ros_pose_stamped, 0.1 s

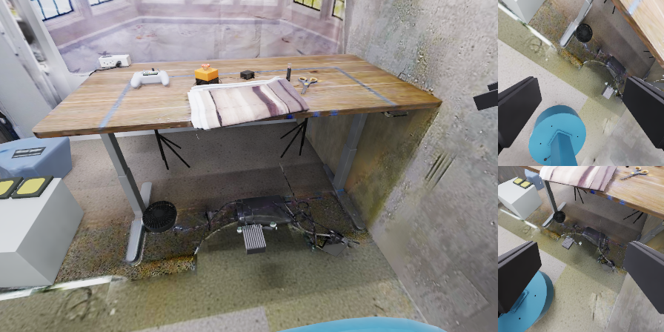R 354 -473 235, 65 36 -67, 48 -88 0, 72. L 518 403 179, 42 -9 -90, 54 -78 33, 72. Base. Head -10 39. Camera 58 -10 386, 76 -14 -63, -18 -98 0
right_pose: {position: {x: 0.3537, y: -0.4730, z: 0.2351}, orientation: {x: -0.885, y: -0.227, z: -0.395, w: 0.101}}
right_gripper: {position: 0.0720}
left_pose: {position: {x: 0.5175, y: 0.4034, z: 0.1794}, orientation: {x: 0.924, y: 0.313, z: 0.189, w: 0.113}}
left_gripper: {position: 0.0720}
base: {forward: 0.0000, left: 0.0000, turn_left: 0.000}
head: {pan: -0.180, tilt: 0.680}

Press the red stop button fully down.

left_pose: {position: {x: 0.5045, y: 0.3783, z: 0.1805}, orientation: {x: 0.954, y: 0.229, z: 0.189, w: 0.052}}
